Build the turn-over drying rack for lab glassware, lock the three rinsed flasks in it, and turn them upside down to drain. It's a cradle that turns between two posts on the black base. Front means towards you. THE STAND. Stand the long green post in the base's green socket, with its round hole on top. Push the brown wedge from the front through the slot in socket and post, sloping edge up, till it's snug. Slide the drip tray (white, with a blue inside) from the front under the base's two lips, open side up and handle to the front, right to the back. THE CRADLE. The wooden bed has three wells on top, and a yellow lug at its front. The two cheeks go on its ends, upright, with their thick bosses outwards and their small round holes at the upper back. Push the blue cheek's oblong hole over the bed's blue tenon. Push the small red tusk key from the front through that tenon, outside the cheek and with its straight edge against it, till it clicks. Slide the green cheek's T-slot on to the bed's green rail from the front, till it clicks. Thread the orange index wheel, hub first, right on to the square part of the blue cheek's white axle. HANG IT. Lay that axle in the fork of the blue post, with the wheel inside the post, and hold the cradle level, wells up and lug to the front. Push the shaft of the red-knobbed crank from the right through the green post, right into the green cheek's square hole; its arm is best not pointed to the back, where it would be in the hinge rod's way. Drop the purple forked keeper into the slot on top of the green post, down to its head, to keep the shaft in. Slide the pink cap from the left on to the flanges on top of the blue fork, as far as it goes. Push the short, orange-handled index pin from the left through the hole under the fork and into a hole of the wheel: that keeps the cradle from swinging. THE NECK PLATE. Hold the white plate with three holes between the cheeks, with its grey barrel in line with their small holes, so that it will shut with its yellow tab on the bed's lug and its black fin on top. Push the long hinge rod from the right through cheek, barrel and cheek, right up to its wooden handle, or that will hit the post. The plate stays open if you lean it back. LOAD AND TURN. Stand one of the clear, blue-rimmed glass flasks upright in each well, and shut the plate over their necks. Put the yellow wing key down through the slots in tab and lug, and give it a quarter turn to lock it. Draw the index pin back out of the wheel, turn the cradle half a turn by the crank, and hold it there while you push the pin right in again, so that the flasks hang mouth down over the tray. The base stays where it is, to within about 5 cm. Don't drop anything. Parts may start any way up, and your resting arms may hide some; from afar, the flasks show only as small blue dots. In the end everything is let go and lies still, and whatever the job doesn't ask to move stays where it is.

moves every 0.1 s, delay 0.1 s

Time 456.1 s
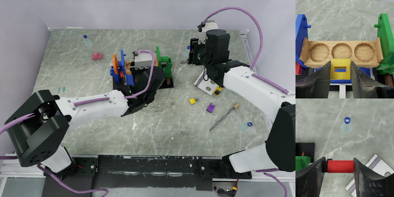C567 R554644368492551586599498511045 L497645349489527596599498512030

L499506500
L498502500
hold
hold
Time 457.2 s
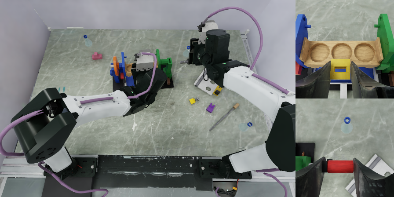C567 R554644368492551586599498511045 L497649350488528595599501512030

L499510499
L499512499501500499490
L499512499
L499512499
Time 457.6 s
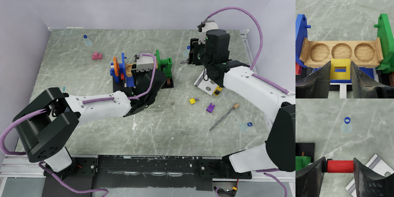C567 R554644368492551586599498511045 L497650350488527595599500513030

L499512499
L500512498
L500511498
L499511498
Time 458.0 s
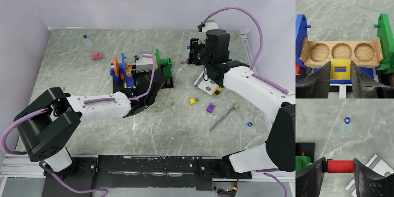C567 R554644368492551586599498511045 L497650350488526596599500513030

L500511498
L500511498
L500511498
L500512498
L500513498498501499490
L500514498
L500515498497501499490
L501515498497501499490
L501514498497501499490
L501512498
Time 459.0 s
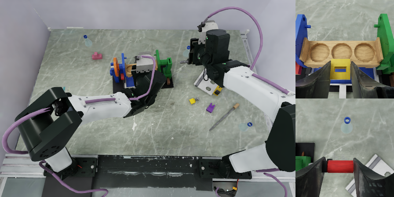C567 R554644368492551586599498511045 L497651350487526596599500513030

L501509498
L501507498
L501507498
L500507498
L501507498
L501507498
L501507498
L501507498
L501507498
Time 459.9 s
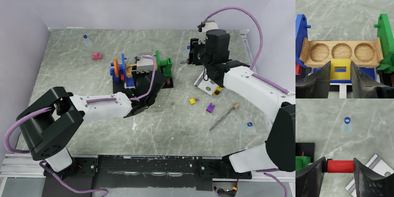C567 R554644368492551586599498511045 L497652350487527595599500513030

L501507498
L501506499
L501504499
L500503499
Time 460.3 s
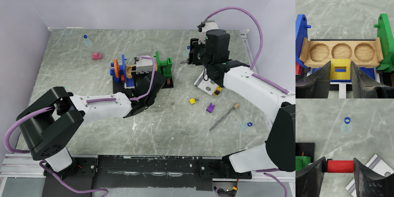C567 R554644368492551586599498511045 L497653350488528595599499513030

L500503499
L501503499
L501503499
L501503499
L501503499
L500503499
L501503499
L500503499
L500503499
R496499499 L500503499
R491498498 L501503499
R488498498 L500503499
R486498498 L500503499
R492497499 L500503499
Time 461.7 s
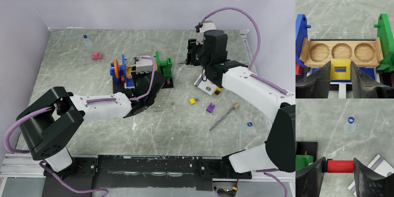C567 R551644367490551586599498513045 L497653350488528595599499513030

R494498500 L501503499
R495499500501503500490 L501503499
R495500500 L500503499
R493500500 L500503499
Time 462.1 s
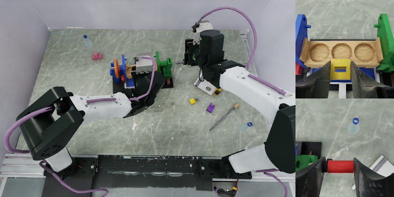C567 R548644367490550586599497514045 L497653350488528595599499513030

R493500500 L500503499
R494500500500503501490 L500503499
R496500501500503501490 L500503499
R499500502500503501490 L501503499
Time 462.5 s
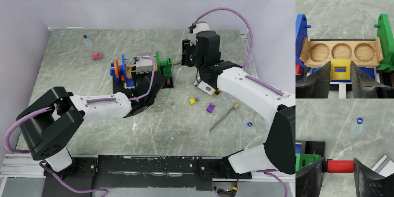C567 R546643366489550586599497514045 L497653350488528595599499513030

R501500503500503500490 L501503499
R501501502 L501503499
R501501502 L500503499
R501502502 L500503499
R501502502 L500503499
R501502502 L500503499
R501502502 L501502499
R501502502 L500503499
R501502501 L500502499
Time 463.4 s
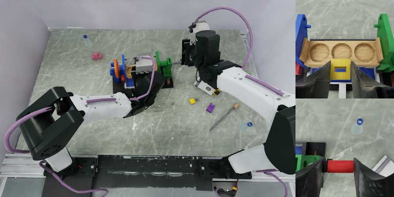C567 R546643366490549586599497513045 L497653350488528595599499513030

R500503501 L501502499
R500505500 L500502499
R500505500 L500502499
R500505500 L500502499
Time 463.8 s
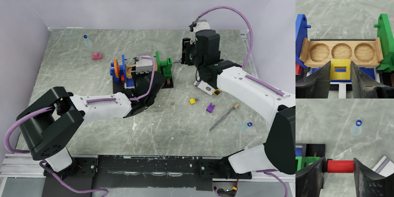C567 R546642367491549587599497512045 L497653350488528595599499513030

R500506500 L500503499
R500506500 L501502499
R500505500 L500502499
R500506500 L500502499
R500505500 L501502499
R500506500 L500502499
R500506500 L501502499
R500506500 L500502499
R500505500 L500502499
R500506500 L500503499
R500505500 L500502499
R500504500 L500502499
R500503499 L500502499
R500503499 L500502499
R500503500 L500502499
R500503500 L500502499
R500504499 L500502499
R500504499 L500502499
R500504499 L500502499
R500504499 L500502499
R500503499 L500502499
R500503499 L500502499
R500503499 L500502499
R500503500 L500502499
R500503500 L500502499
R500503500 L500502499
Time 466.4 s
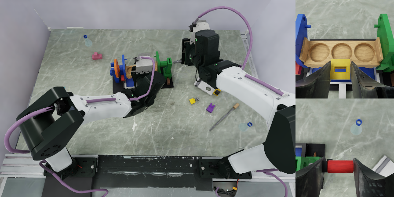C567 R546643367491549587599497512045 L497653350488528595599499513030

L500502499
L500502499
L501502499
L500502499
R499502499 L500502499
R497504499499500501490 L500502499
R497503499 L500502499
R498503499 L500502499
L500502499
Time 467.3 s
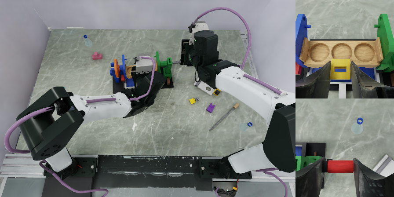C567 R545644367491550586599498511045 L497653350488528595599499513030

L500502499
L500502499
L500502499
L500502499
L500502500
R498500499 L500502500
R496499498 L500502499
R495499498 L500502499
R495499498 L500502499
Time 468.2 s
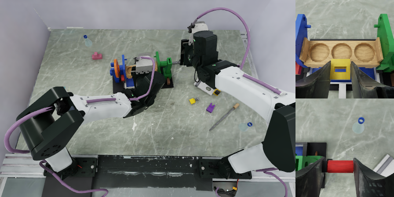C567 R544644366491550586599498512045 L497653350488528595599499513030

R495499499 L500502499
R496499500 L500502500
R497499501 L500502499
R498499501 L500502499
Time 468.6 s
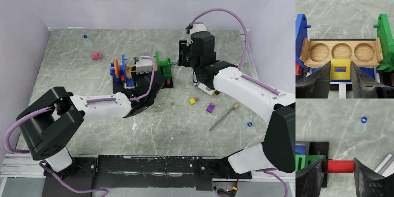C567 R543644366491550586599498512045 L497653350488528595599499513030

L500502499
L501502499
L500502499
L500502500
hold
L500502499
R497499500 L500502499
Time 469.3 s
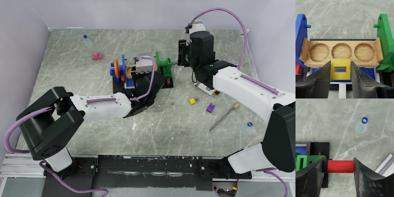C567 R542644366491550586599498512045 L497653350488528595599499513030

R494499500501501499490 L500502499
R492499500
R495499500 L500502499
L500502499
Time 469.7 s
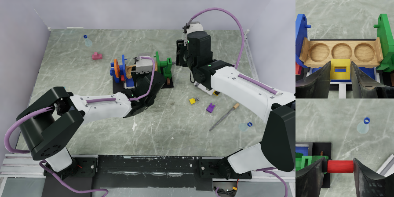C567 R540644366491550586599498512045 L497653350488528595599499513030

R502499501 L500502499
R502499501 L500502499
hold
L500502499
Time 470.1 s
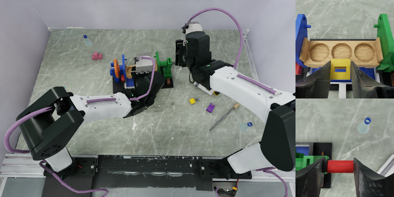C567 R540644366492550586599497511045 L497653350488528595599499513030

L500502500
hold
L500502499
hold
L500501499
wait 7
L500501499500501499490
hold
hold
L500500499
hold
hold
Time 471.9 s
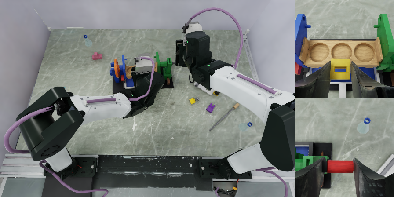C567 R540644366492550586599497511045 L497654350489528595599499512030

hold
hold
hold
hold
L500499499
L500499499500501498490
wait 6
L500498500
L500498500
L500498500
L500498500
L500498500
L500498500
L500498500
L500498500
L500498500
L500498500
L500498500
L500497500500499497490
L500497500
L500497500
L500497500500499497490
L500497500500499497490
L500497500500499497490
L500497500500499497490
L500497500500499497490
L500497500500499497490
L500497500500499497490
L500497500500499497490
L500497500500499497490
L500497500500499497490
L500497500500499497490
L500497500500499497490
L500496500500499497490
L500496500500499497490
L500496500500499497490
L500496501500499497490
L500496500500499497490
L500496500500499497490
L500496501500499496490
L500496501500499497490
L500496500500499497490
L500496501500499496490
L500496501500499496490
L500496501500499496490
L500496501500499496490
L500496501501499496490
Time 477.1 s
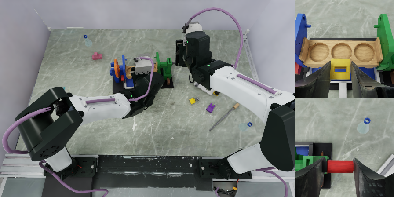C567 R540644366492550586599497511045 L497654349490528595599498511030

L500496501501499496490
L500496501501499496490
L500496501501499496490
L500496501501499496490
L500496501501499496490
L500496501501499496490
L500496501501499496490
L500495501501499496490
L501494501501499496490
L501493501500499496490
L501492501500499497490
L501493501501499497490
L501493501501499497490
L501493501501498497490
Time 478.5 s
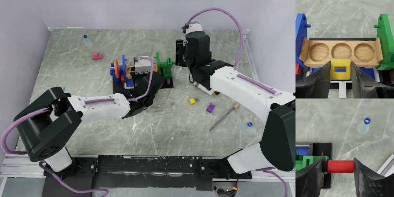C567 R540644366492550586599497511045 L497653349490529595599498511030

L501493501501498497490
L501493501501498497490
L501493502501498497490
L501493502501498497490
L501493501501499497490
L501492501501498497490
L501492501501499497490
L501491502501498497490
L501490502501498497490
L501491502501498497490
L501491502501498497490
L501491502501498497490
